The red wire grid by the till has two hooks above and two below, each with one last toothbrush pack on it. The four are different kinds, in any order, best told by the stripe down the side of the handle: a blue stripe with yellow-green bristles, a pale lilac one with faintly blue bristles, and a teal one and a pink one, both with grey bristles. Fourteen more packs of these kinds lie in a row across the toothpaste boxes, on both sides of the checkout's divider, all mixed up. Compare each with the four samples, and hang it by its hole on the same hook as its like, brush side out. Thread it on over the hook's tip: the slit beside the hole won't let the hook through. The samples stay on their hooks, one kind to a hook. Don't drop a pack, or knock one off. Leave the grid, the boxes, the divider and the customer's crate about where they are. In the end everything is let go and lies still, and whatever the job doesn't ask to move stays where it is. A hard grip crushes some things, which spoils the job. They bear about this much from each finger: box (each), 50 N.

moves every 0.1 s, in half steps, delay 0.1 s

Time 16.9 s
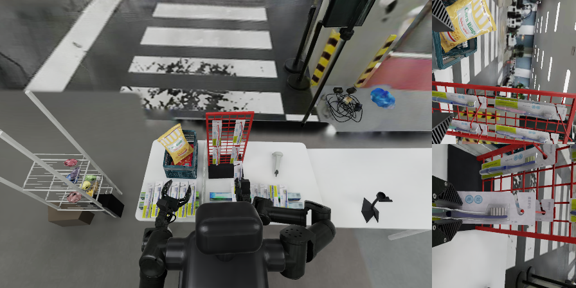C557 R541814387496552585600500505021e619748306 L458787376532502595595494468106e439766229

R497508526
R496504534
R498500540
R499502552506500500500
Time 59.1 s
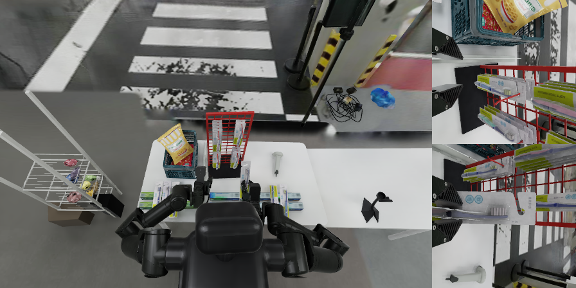C557 R544775368498547588600500502021e622756277 L488795381510570571599495491037e411762295

R411430521536496504500 L388582464462494506500
R410432529534496502500 L386584465462494506500
R408436533530496500500 L388584469462492506500
R409438545524496501500e395542544 L386586469460492506500
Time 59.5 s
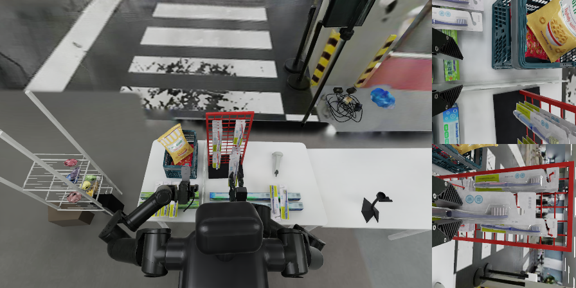C557 R527760374497522597600500503021e605769281 L467812372506587549600496495037e399753291

R411442555516496501500e387536546 L391586472460494506500
R432460564508500500500 L395582478462492506500
R452470571 L409582479460492506500
R475490557 L441560487470494504500
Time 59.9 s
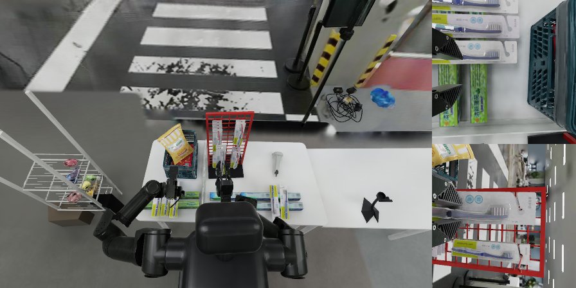C557 R512750385495512599600500506021e587774290 L446830366501598522600499500037e396749293

R490498539 L472538496480496501500
R497502520 L492516500490498499500
R500498506 L498506502
R498500500 L504500502
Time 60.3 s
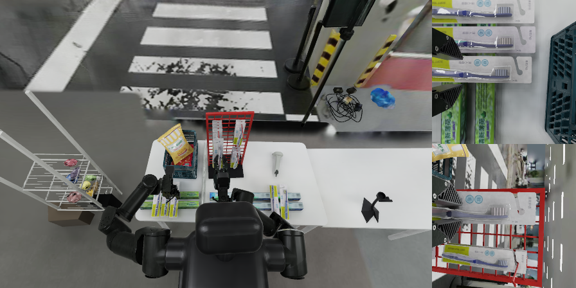C557 R510749391495512599600500505021e583774295 L439837364500600509600500502037e399749298

hold
hold
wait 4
R500504508 L500514502
R499506514 L500528502
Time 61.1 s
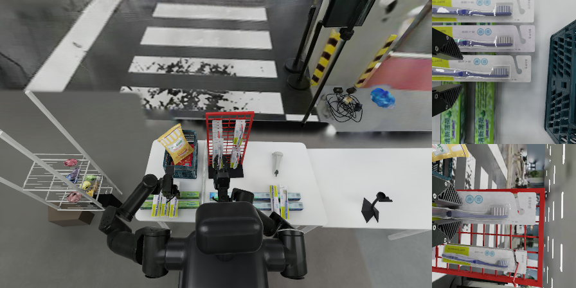C557 R509750392495512599600500505021e583774295 L440837365500600509600500502037e399750299

R501508518 L498534502
R501506518 L498534500
R501506518 L500530500
R503506516 L502524500
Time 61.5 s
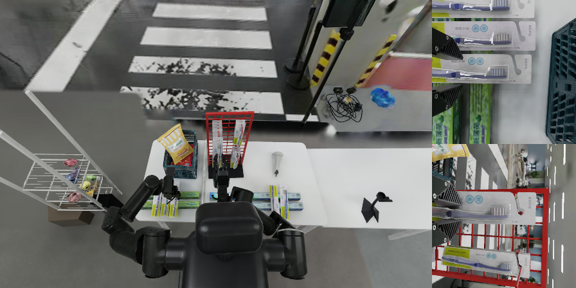C557 R509751395495512599600500505021e583774296 L440843366500600509600500502037e401751299

R503508518 L500516500500500500494
R503508522 L498510500500500500494
R502506534508502498500 L500506500500500500488
R501504544516502501500e515488521 L500502500500500500488
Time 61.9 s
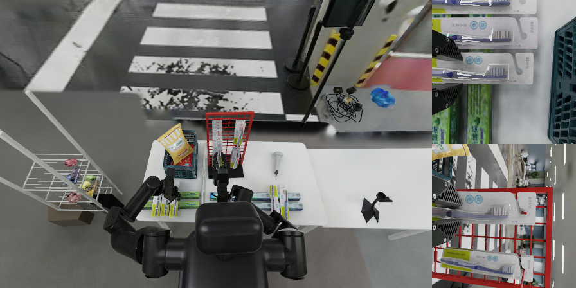C557 R509753399495511599600500505021e583773297 L440846365500600509600500502032e402752299

R499510548518502499500e515488521 L500500500500500500488
R499510550520502497500 L500498500500500500488
R498506530512500499500 L500482502500500500488
R501508510 L498464502500500500489
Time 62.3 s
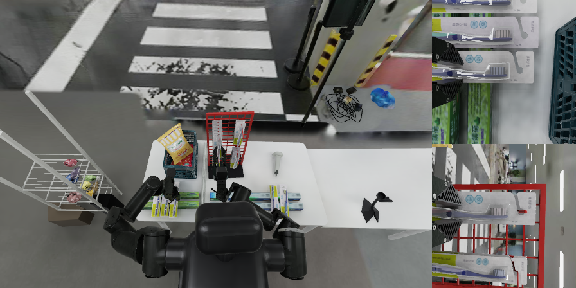C557 R509753408496498600600500504021e584772300 L440846365500600509600500502021e402752299

L496450506502500500494
L496444506502500502494
L498464504502500500494
Re505494510 L498486506502500500504
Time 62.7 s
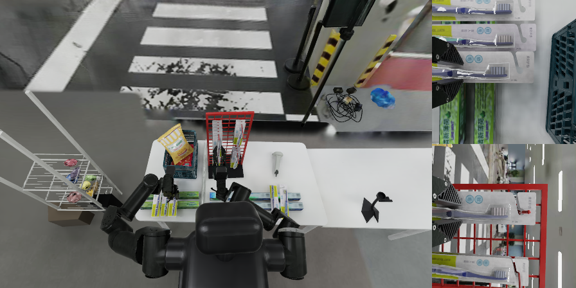C557 R509754408496498600600500504021e585771300 L440837365500600508600500502021e400750299

Re505494510 L496498502
hold
hold
hold
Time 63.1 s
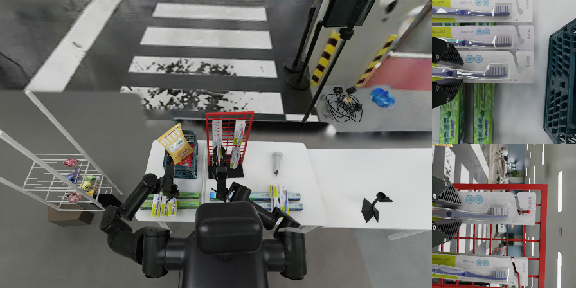C557 R509754408495497600600500505021e585771301 L440836365500600509600500502021e399749299

R500500498500502500516 L502488500504500500500
R500500498500502500516 L502476496508502498500
R501502486498492492514 L516452493516504497500
R506504472499486486506 L528434494524504497500
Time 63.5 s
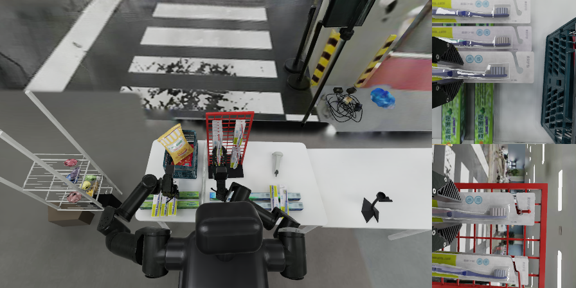C557 R509754408495498600600499505032e588770301 L441833365500599513600499502021e397748296

R529518452502472468500 L550418495532506496500
R544534434501460454500 L560414497538508496500
R568552432499456446500 L574414500538508496500
R572552434499452446500 L580418503538508494500
